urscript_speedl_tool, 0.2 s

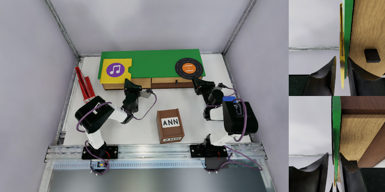R 287 794 565, -15 1 99, 1 100 -1, 20. L -118 789 554, -2 0 100, -2 100 0, 21. Camera 956, -2 87 50, 100 2 0

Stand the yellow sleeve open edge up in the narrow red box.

speedl(in_tool([-0.005, 0.065, -0.004, -0.27, 0.00, 0.07]), a=5) # right
rq_move(255) # right
speedl(in_tool([0.001, 0.029, 0.000, -0.14, -0.03, 0.13]), a=5) # left
rq_move(255) # left
